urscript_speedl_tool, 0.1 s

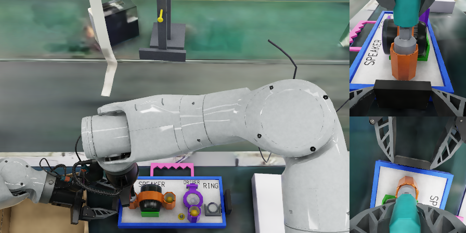R -102 736 304, 0 100 -1, -16 1 99, 24. L -155 815 304, 87 50 0, 0 0 -100, 56. Camera 855, 1 81 58, 100 -1 0

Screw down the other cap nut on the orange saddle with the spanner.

speedl(in_tool([0.020, 0.007, 0.003, -0.04, 0.07, 0.31]), a=5) # right
rq_move(189) # right
speedl(in_tool([0.000, 0.000, 0.000, 0.00, 0.00, 0.00]), a=5) # left
rq_move(208) # left
